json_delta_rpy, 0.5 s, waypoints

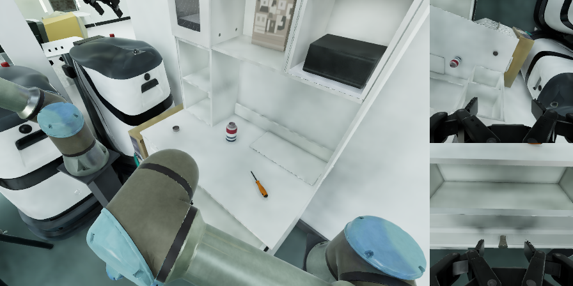R -15 58 -60, 67 -23 -71, -33 -94 0, 70. L 368 501 680, 48 -1 -87, 0 100 -1, 88. Camera -261 -226 870, 65 31 -70, 43 -90 0

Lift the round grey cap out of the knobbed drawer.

{"right": {"position": {"x": -4.0, "y": 0.7, "z": 16.3}, "rotation": {"roll": 0.0, "pitch": 0.0, "yaw": 0.5}, "grip": 1.00}}
